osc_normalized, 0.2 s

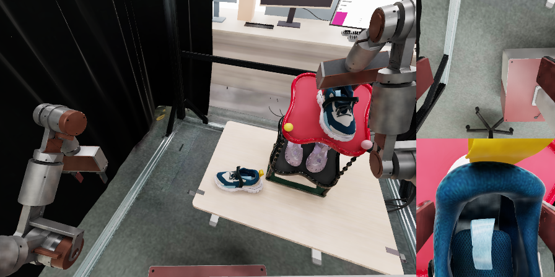R 621 -432 475, 51 -33 -79, -18 -94 28, 76. L 465 423 198, -3 2 -100, -2 -100 -2, 84. Base. Camera 60 -2 830, 69 -1 -72, -1 -100 0

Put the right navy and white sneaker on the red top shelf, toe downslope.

[0.167, 0.156, 0.004, 0.085, -0.158, -0.247, 0.14, 0.000, 0.000, 0.000, 0.000, 0.000, 0.000, -1.00, 0.000, 0.000, 0.004]
